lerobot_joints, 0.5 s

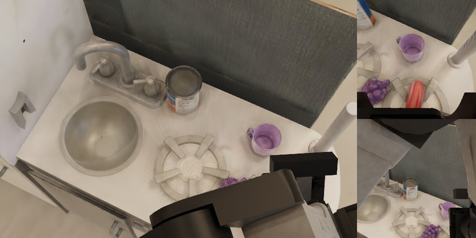R joints -45 126 60 -13 -40 -72, 312 -204 44, 57 35 -75, 52 -86 -1, 47. Camera 76 -126 883, 33 17 -93, 46 -89 0
{"j1.pos": -45.3, "j2.pos": 125.5, "j3.pos": 60.4, "j4.pos": -13.4, "j5.pos": -40.4, "j6.pos": -72.0, "grip.pos": 63}

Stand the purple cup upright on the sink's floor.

{"j1.pos": -40.5, "j2.pos": 120.8, "j3.pos": 64.4, "j4.pos": -20.0, "j5.pos": -42.5, "j6.pos": -69.4, "grip.pos": 100}
